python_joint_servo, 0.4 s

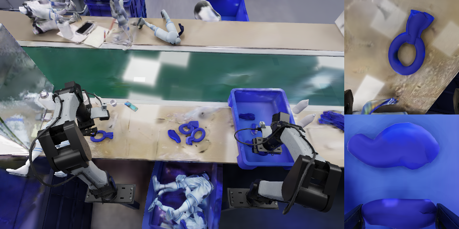R joints -16 79 44 -52 0 -15, 207 -371 58, 4 -1 -100, -2 -100 1, 68. L joints 23 97 75 -67 0 89, 279 430 114, 0 1 -100, -91 -40 -1, 97. Camera -107 48 922, 50 1 -87, 3 -100 1
right.servo_j([-0.285, 1.380, 0.766, -0.913, 0.000, -0.262])
right.gripper.move(0.068)
left.servo_j([0.400, 1.696, 1.302, -1.172, -0.006, 1.556])
left.gripper.move(0.097)

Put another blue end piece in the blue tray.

right.servo_j([-0.287, 1.448, 0.672, -0.756, 0.006, -0.267])
right.gripper.move(0.090)
left.gripper.move(0.098)
